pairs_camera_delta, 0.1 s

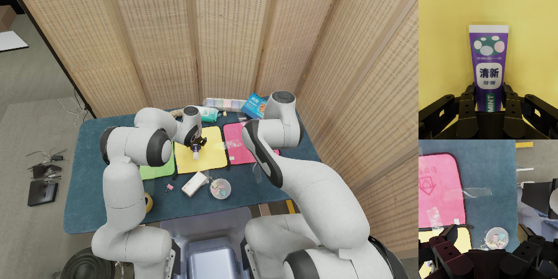R 230 49 971, 1 55 84, 6 83 -55, 85. L -78 46 1322, 1 54 84, 100 -6 2, 32. Camera 1153, -2 -54 -84

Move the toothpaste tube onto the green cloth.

L: position x=+0 y=-10 z=-16 rotation rx=-0.1 ry=+0.0 rz=-0.1 grip=-32
